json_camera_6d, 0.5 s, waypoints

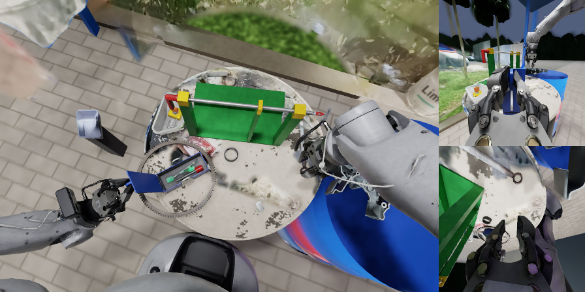R 234 52 680, -12 30 95, 44 87 -21, 24. L -223 96 621, 77 -54 -35, 47 84 -25, 6. Camera 805, 0 -28 -96
{"right": {"position": [0.234, 0.052, 0.680], "rotation": [0.890, -0.389, 0.238, 0.439, 0.872, -0.215], "gripper": 0.024}, "left": {"position": [-0.223, 0.096, 0.621], "rotation": [-0.432, -0.027, -0.901, 0.475, 0.843, -0.252], "gripper": 0.006}}

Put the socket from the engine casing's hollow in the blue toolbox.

{"right": {"position": [0.404, 0.011, 0.724], "rotation": [0.835, -0.490, 0.249, 0.540, 0.817, -0.202], "gripper": 0.023}, "left": {"position": [-0.223, 0.096, 0.621], "rotation": [-0.432, -0.025, -0.902, 0.475, 0.843, -0.251], "gripper": 0.000}}
